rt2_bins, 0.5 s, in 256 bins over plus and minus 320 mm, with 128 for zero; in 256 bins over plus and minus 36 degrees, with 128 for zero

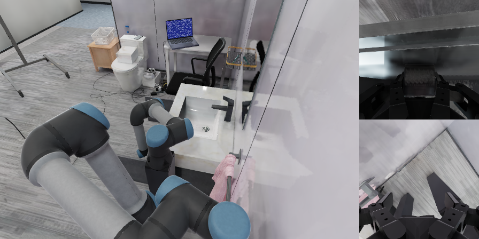R 324 -245 878, -1 0 -100, -64 -77 1, 85. L 22 614 23, 85 -15 -50, 17 99 0, 42. Camera 269 -397 1557, -16 70 -69, 97 23 0

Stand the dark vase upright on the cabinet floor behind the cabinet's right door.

0 128 128 128 128 128 128 0 128 128 128 129 128 128 65
